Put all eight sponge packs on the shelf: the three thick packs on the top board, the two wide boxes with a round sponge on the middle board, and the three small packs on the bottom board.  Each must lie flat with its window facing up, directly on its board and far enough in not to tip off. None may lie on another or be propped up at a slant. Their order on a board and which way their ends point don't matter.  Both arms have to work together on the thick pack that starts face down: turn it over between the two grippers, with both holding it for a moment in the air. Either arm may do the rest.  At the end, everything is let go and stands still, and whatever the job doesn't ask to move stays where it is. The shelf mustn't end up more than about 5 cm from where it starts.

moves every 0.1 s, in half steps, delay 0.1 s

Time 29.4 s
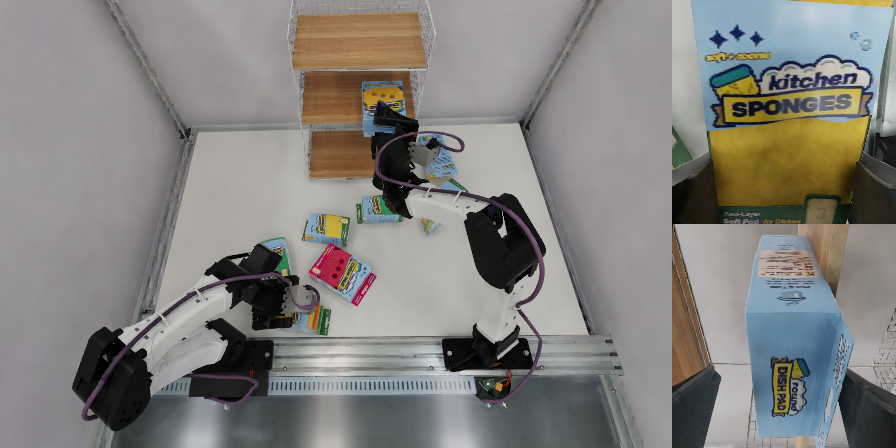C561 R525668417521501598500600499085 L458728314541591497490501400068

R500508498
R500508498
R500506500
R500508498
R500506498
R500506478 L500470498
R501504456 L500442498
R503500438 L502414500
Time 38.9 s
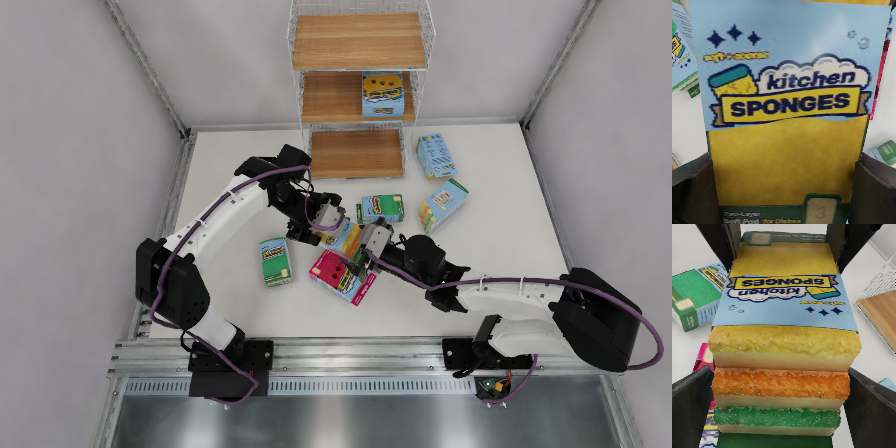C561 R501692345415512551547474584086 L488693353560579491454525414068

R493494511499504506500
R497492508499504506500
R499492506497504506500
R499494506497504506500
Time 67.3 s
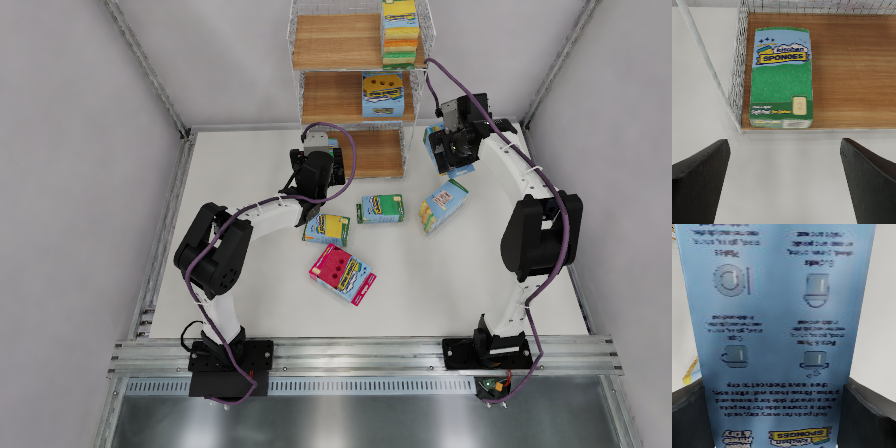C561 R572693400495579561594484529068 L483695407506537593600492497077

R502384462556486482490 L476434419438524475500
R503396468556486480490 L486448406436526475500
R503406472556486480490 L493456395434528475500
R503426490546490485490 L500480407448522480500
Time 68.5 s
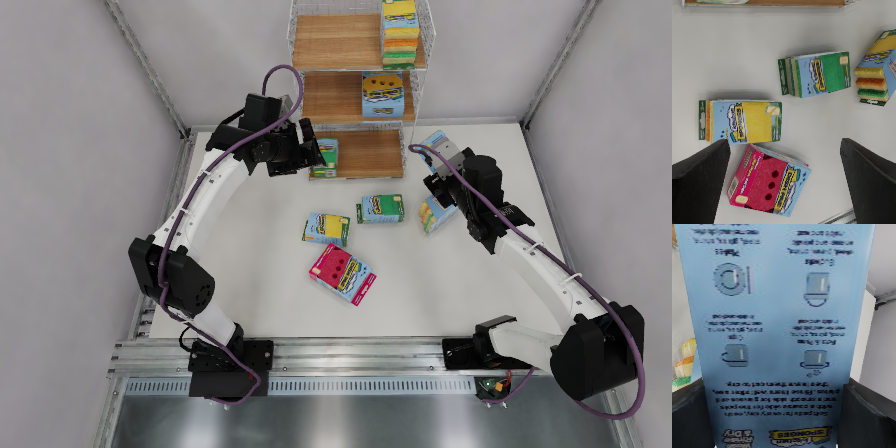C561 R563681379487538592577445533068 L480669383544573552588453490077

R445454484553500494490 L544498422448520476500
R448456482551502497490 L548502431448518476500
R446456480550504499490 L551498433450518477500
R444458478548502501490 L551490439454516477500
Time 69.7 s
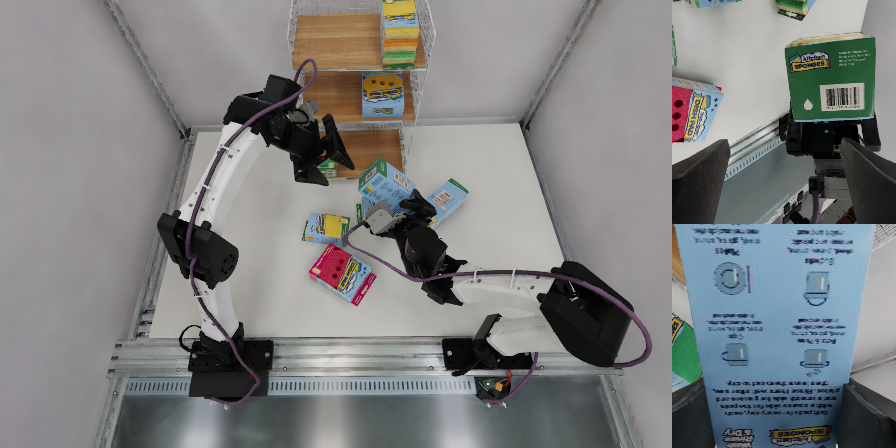C561 R533684368477502597563424517068 L498665374567573515573432502077

R487476487517504510490 L531490455471512487500
R489476489517504512490 L527492457473510489500
R489480491515504510490 L525490458475510489500
R489484489513502509490 L524490460475510489500
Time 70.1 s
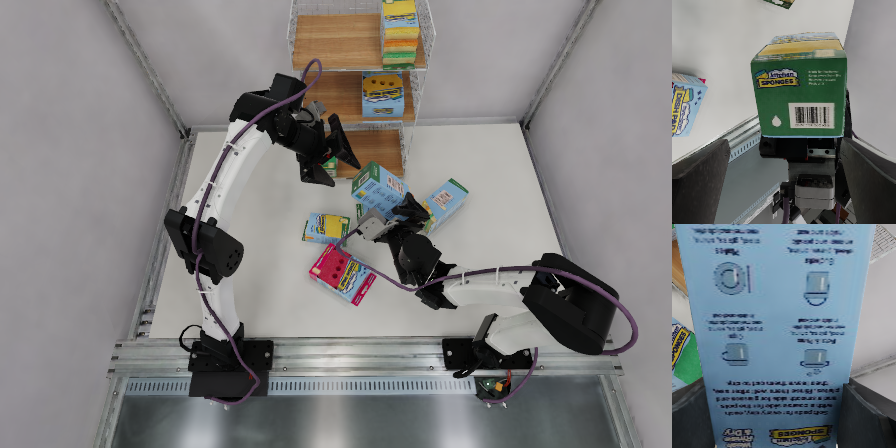C561 R531684366477498597563423513068 L501665373570571510571430505077

R489484489513502509490 L524490460477510490500
R493482489511502509490 L522492460477510491500
R497482492509502509490 L516494461479508492500
R501482494507502509490 L514492463481508494500
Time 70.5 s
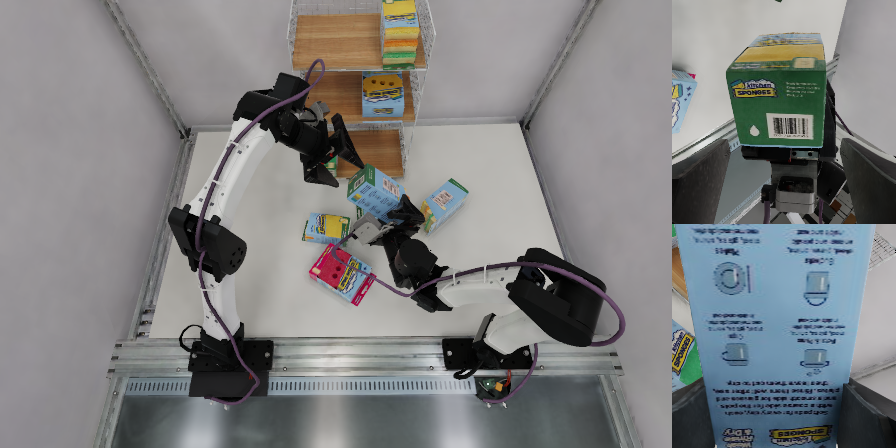C561 R528684365477495597562423511068 L503664372571570507570429506077

R503482494507502511490 L510494463483508494500
R503484494507502511490 L510494465483508494500
R503486494505502509490 L510496465483508494500
R503488494505502509490 L509496469485508494500
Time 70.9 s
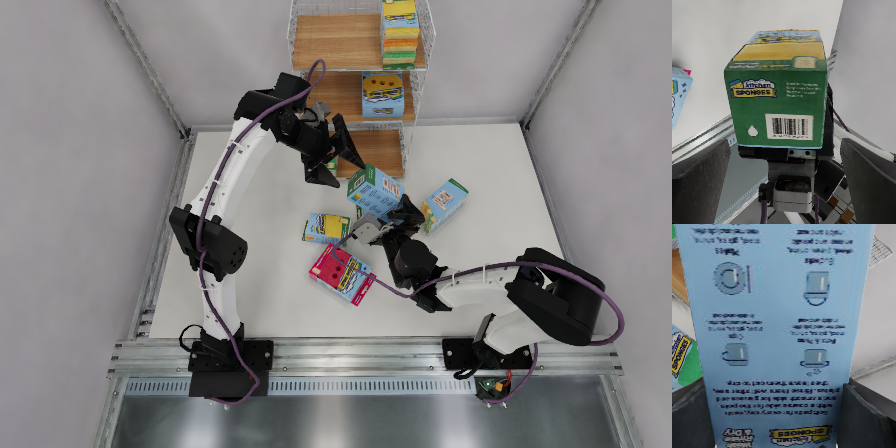C561 R529683365478494597563423509068 L503663370572569504569428508077

R500490496503500506490 L506498479488506497500
R500494498 L503500488494502499500
hold
hold
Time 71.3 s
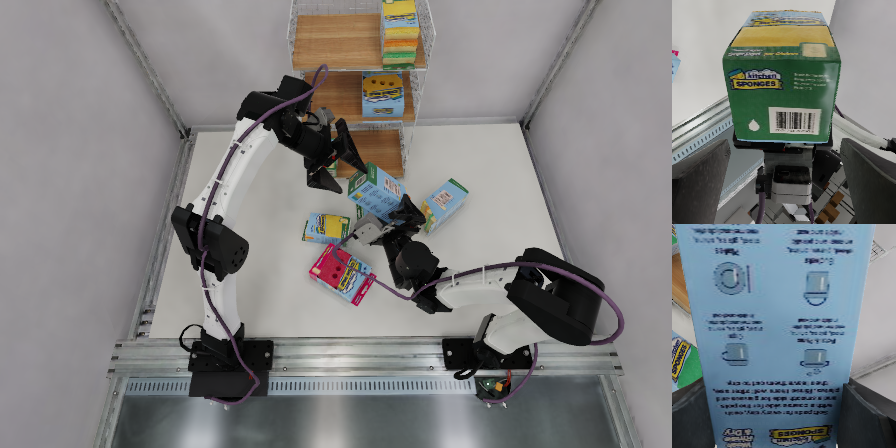C561 R529682365478491597566425508068 L504663368573568499568427510077

hold
hold
hold
L512510501502500498508
L524520501502500496508
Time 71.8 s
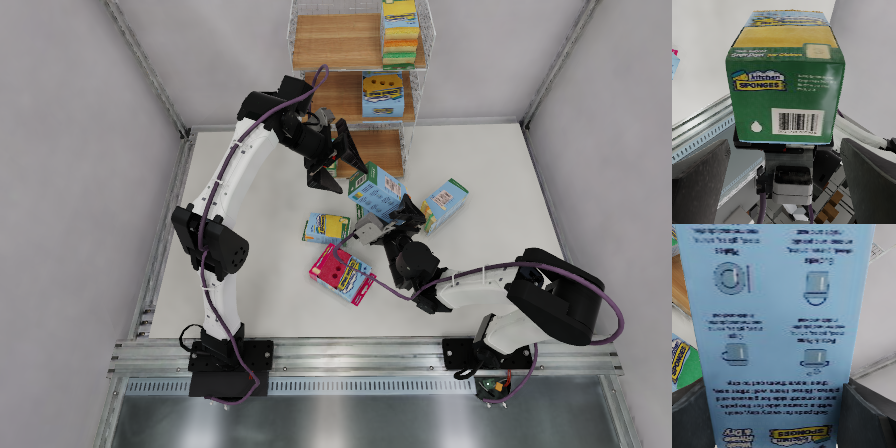C561 R529682365478491597566425508068 L505663367573568499568427510079

L532528499504500496507
L526522499
L520506502509498495500
L513498505511498495500
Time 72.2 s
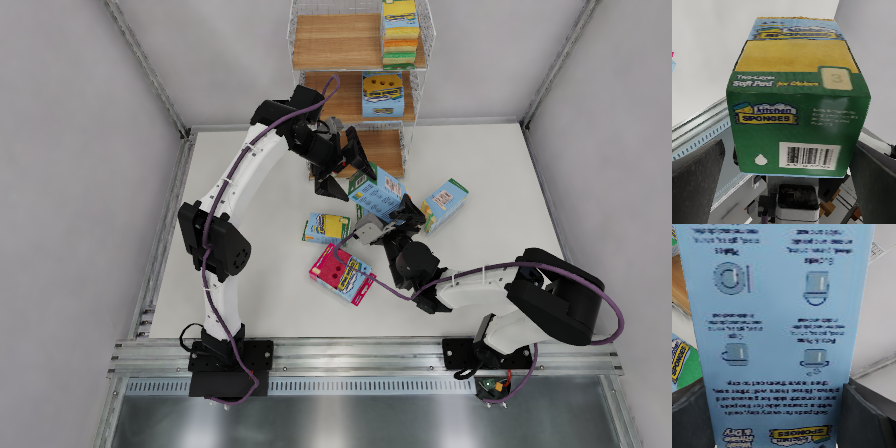C561 R529682365478491597566425508068 L510670367573568496568428511085

L512498505510498497500
L512500501508498499500
L512504501508498499500
L510508501506498501500
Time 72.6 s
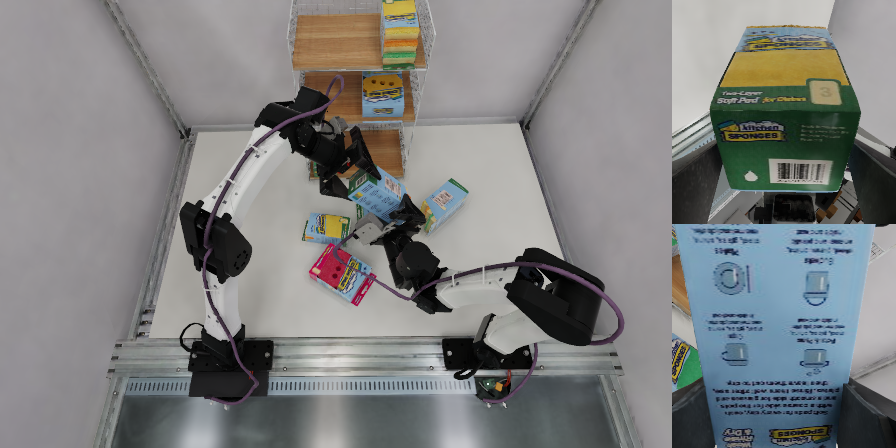C561 R529682365478491597566425508068 L512670367574567497567426510085

L508510503506496501500
L504504504508496501500
L501504506508496501500
L497498506508496501500
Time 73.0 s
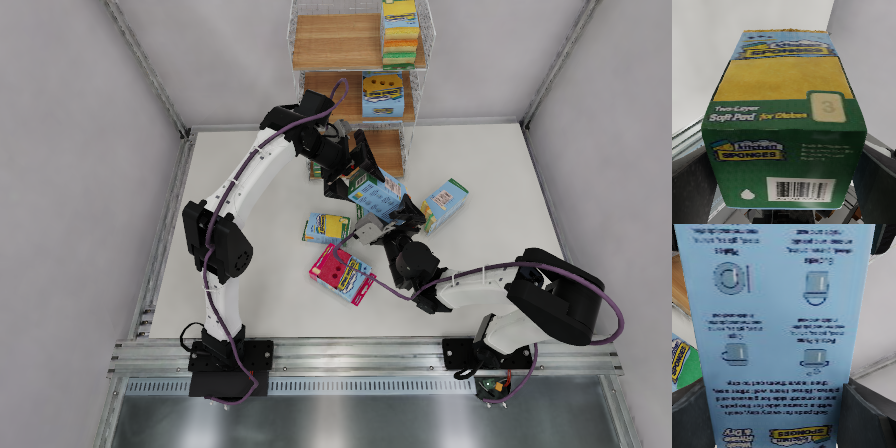C561 R529682365478491597566425508068 L514671367575567496567426510085

L495498506508496501500
L494498503508496503500
L494498503506496503500
L494496503506498503500
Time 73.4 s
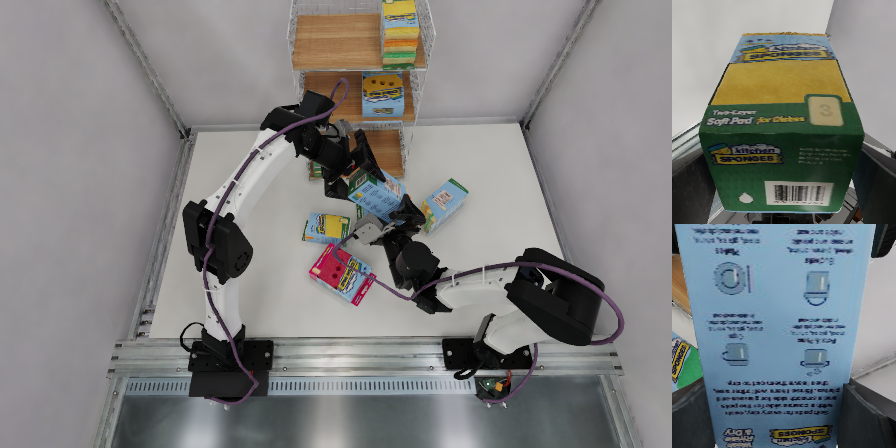C561 R529682365478492597565425508068 L514672367574567497567426510085

L496494502506498501500
L496496502
hold
hold
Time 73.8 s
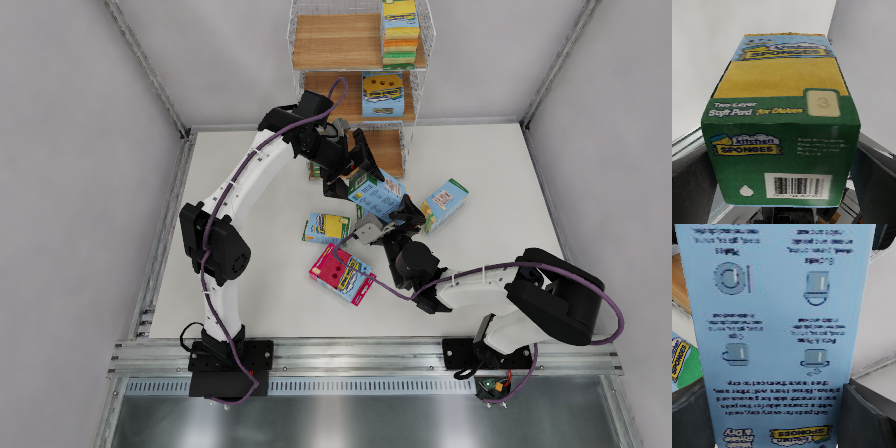C561 R529682365478492597565425508068 L513671367574567500567426509085

hold
hold
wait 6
L500504500498500500460
L500502500500500500460
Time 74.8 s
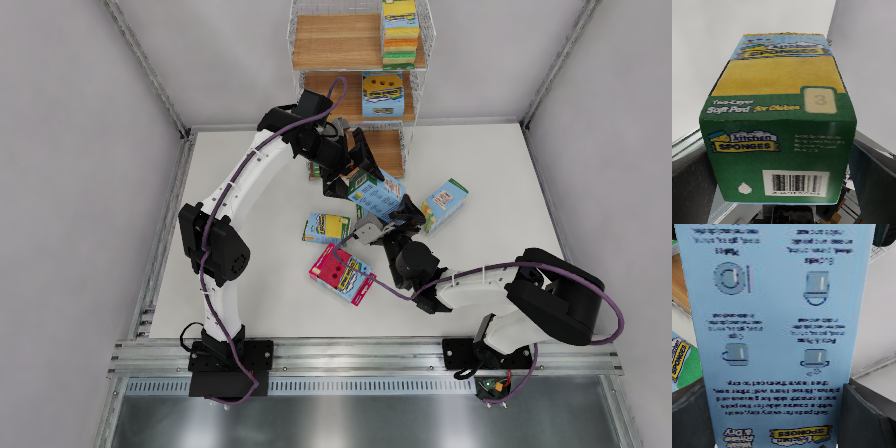C561 R529682365478491597566425508068 L513671367574567500567426509074

L500502500500500500460
L502500500498500500460
L502502500498500500460
L502500500498500500460
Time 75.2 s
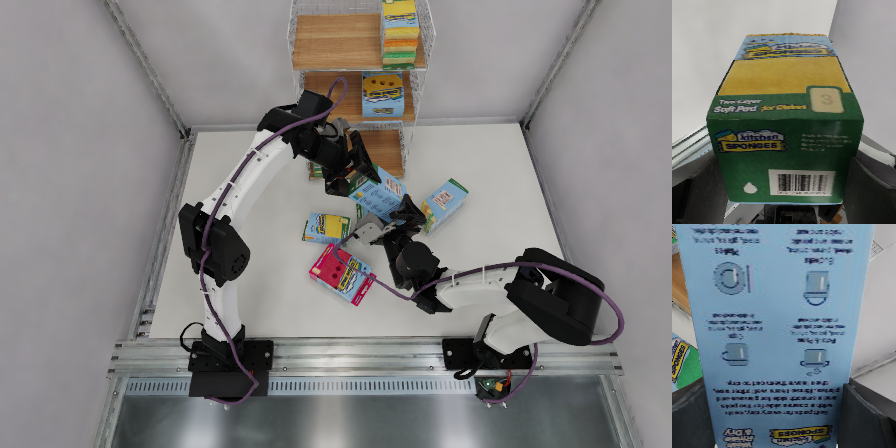C561 R529682365479491597566425508068 L513671367574567500567426508067

hold
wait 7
R500500500500500500519
R500500500500500500519
R500498500500500500518
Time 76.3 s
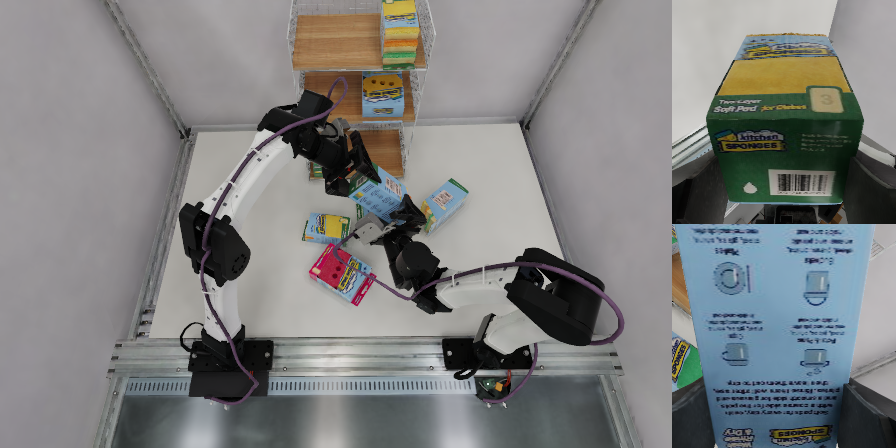C561 R529682365479492597566425508084 L513671367574568500567427509067

hold
L500492498
R500496500 L500492498
R500496500 L500494498
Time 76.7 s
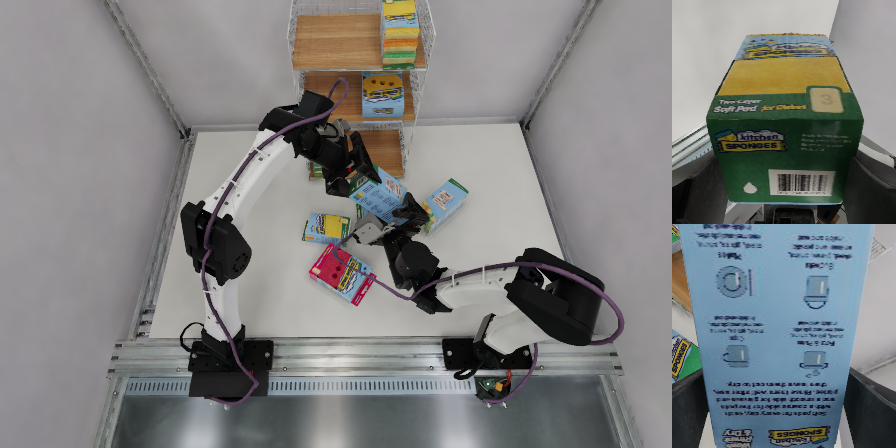C561 R529683365479492597565425508086 L513672368574568500567427510067

R502496500 L500494498
R500496500 L500494498
R501494470 L500494498
R502492440 L500494498
R506492424 L500494498
R521490420500508504500 L500494498
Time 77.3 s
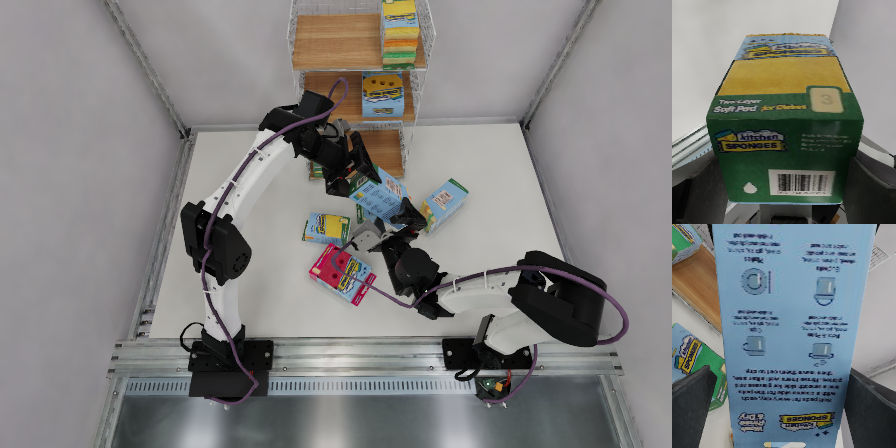C561 R526682357473492596565425511086 L513672367573568499568427510067

R529494421498514504500 L500494498
R532498427496516504500 L500494498
R547506453489526511500 L494482485516496504490
R563512479480536520500 L487468472529490509490
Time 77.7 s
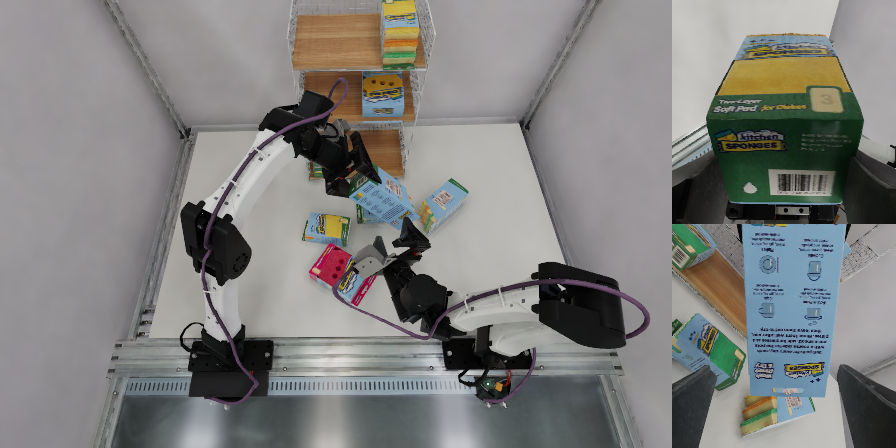C561 R527680345474492596567426512086 L513672367574568500567427510067

R573518494473542527500 L480458462543484515490
R569524493469542531500 L474454461550478519490
R561524494468540533500 L472462477554474522490
R559530494469538531500 L470476495552470526490
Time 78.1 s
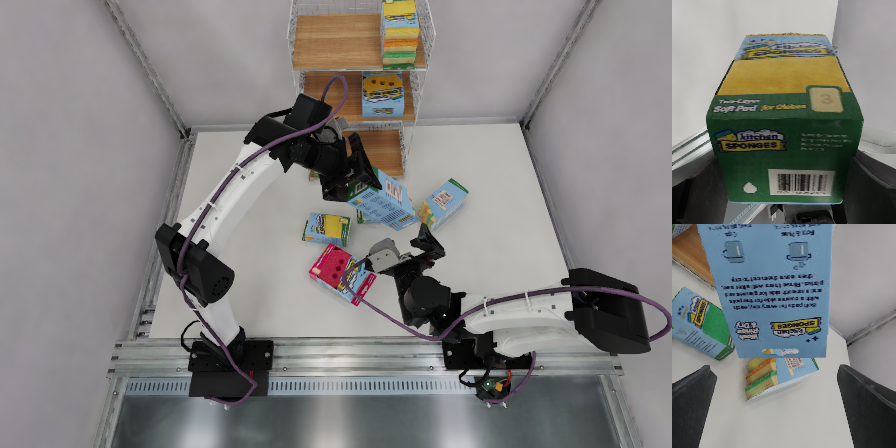C561 R536681344490501600580440508086 L511660357571568517569428496067

R562538501467538527500 L469488509549468529490
R570540505467540525500 L466488515549466529490
R577538516467542525500 L464482520549464529490
R578536520467542527500 L459472524551464528490
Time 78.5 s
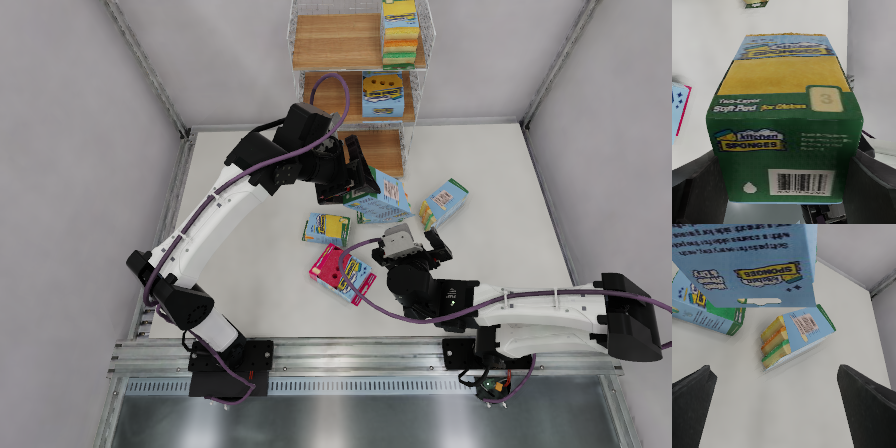C561 R542683345504516599589454504086 L509654352563568538576437486067

R573538528467538527500 L456460534553464528490
R565536533467534529500 L452452539553462528490
R558530542467532531500 L449438549555464528490
R551524550468530533500 L444424552558464526490
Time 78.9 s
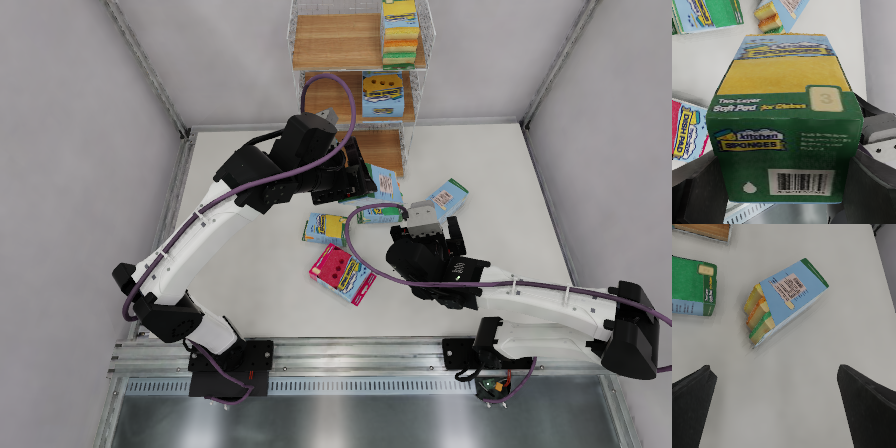C561 R553688350520532593594467492086 L506647352552562558583447482067

R544520555468530535500 L443418560560464526490
R540520559468528535500 L445420565559464528490
R536520558468526537500 L453426567557464530490
R536520558470526537500 L462432570557464530490
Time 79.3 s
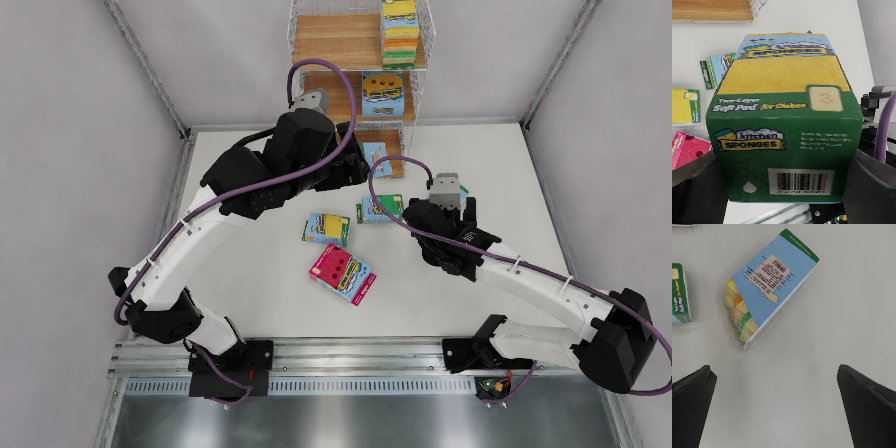C561 R561690360529549582596480479086 L501634357542549577588458479067

R536520554470526537500 L478444576557464530490
R534518554470526537500 L492452580557462530490
R535518550470526537500 L501456583557462528490
R537518548470528537500 L507462583558462526490
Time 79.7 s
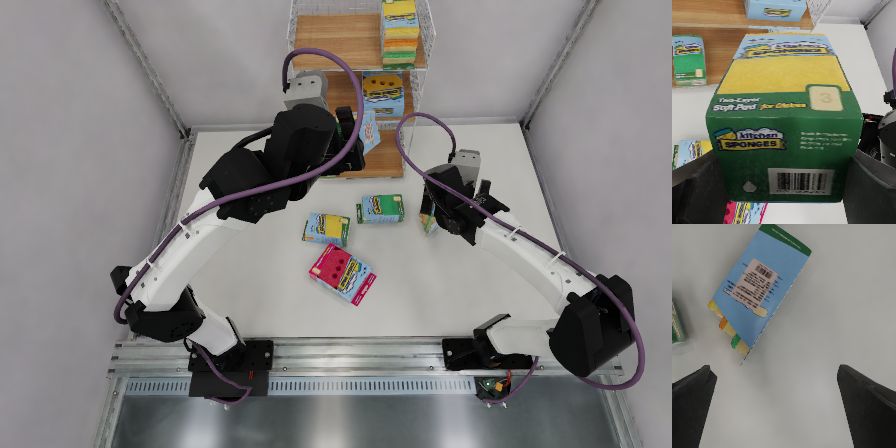C561 R568693369530565570594492467086 L500624363530531590594472479067

R538518544470528537500 L513474582555462528490
R538518544470530537500 L520478581556462526490
R524514525477522528500 L514484562542468521490
R522512520479520526500 L514486556539468516490
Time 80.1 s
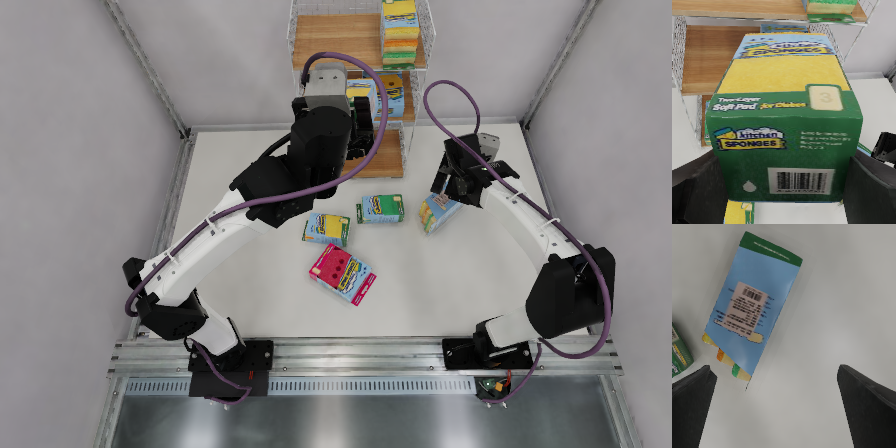C561 R575695378527578556589502454086 L503620372519510598598487483067

R521512514479520524500 L513488550535470514490
R526506521482520522500 L515494548535470514490
R525506515484518516500 L512508537523476512490
R519508506485516512500 L511514531519478512490
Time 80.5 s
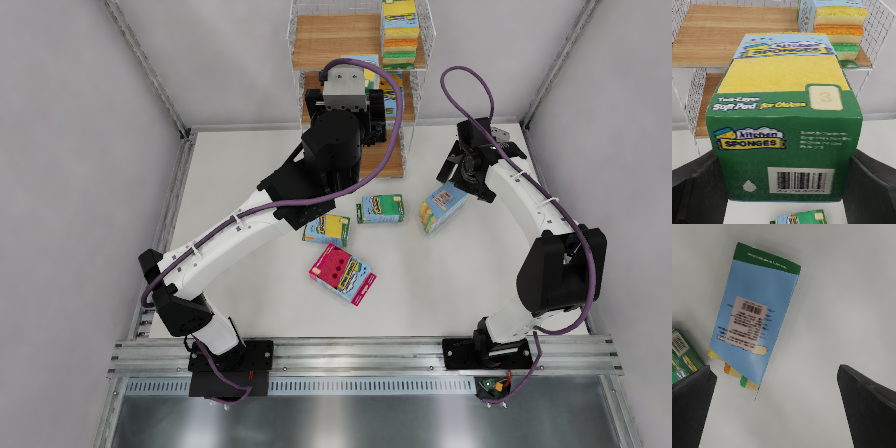C561 R577697382522585548585507447086 L506617378511495599599493488067

R515506506487514513500 L507512527515480510490
R517504510489514511500 L507516525515480510490
R519504510489514511500 L511524525513482511490
R521504508489516509500 L513532526511482513490
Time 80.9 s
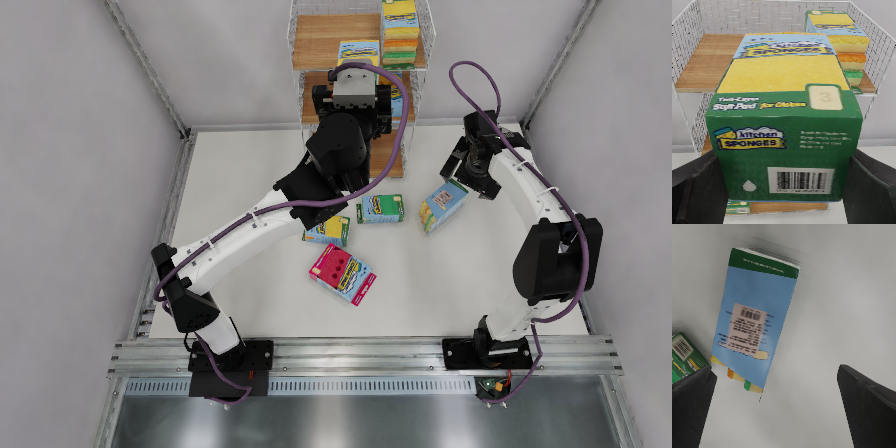C561 R578698383519588543582509444086 L507613380507485599600495493067

R519502510489516509500 L515532526509484513490
R519504508489514509500 L513532526507484513490
R516504504491512507500 L508534519503486510490
R514502498493510505500 L504536517499486510490
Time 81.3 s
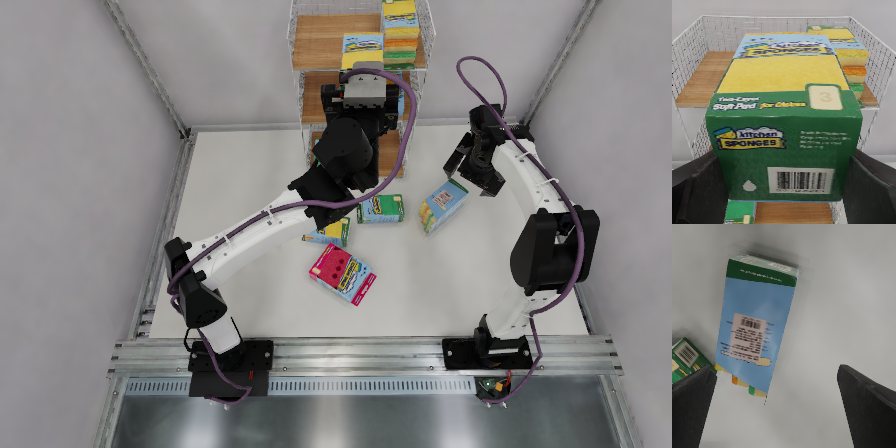C561 R580698385517590539580511440086 L509613382505479598600498495067

R511500495494508501500 L501538512497488508490
R508498497496508502500 L501540512495488508490
R510498499496508500500 L503544512493490509490
R510498499498508500500 L505546513493490509490
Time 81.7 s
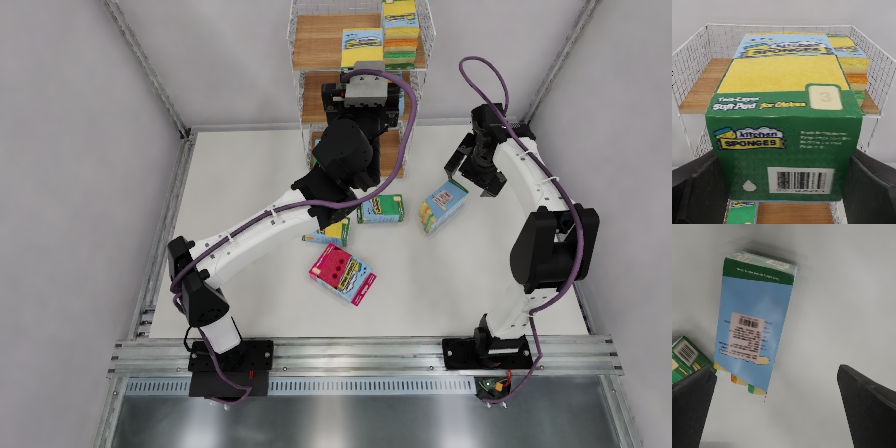C561 R580698385517591538579511440086 L508612382503477597600497497067

R510500499498506500500 L507546513493492509490
R508500497 L505534511495494508490
R506500499 L502516504
L496498500
